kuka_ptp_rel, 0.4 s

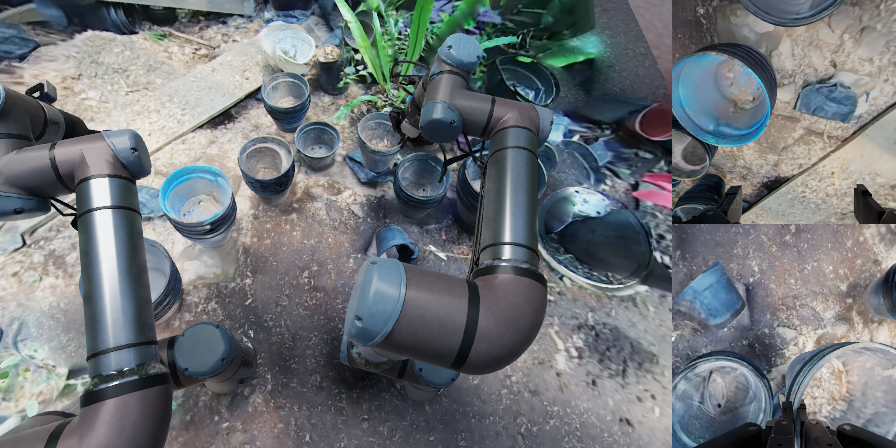R joints 77 -94 97 -98 -78 19, 514 -183 323, 13 17 -98, 51 84 21, 5. L joints 108 -115 107 -109 -99 16, 369 468 443, 48 -1 -88, -1 100 -2, 87. Camera -131 -17 1088, 46 0 -89, 3 -100 2

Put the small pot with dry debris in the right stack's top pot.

R: PTP_REL {A1 -0.03, A2 0.13, A3 0.12, A4 -0.16, A5 0.18, A6 -0.25}
R: GRIP(0.0)
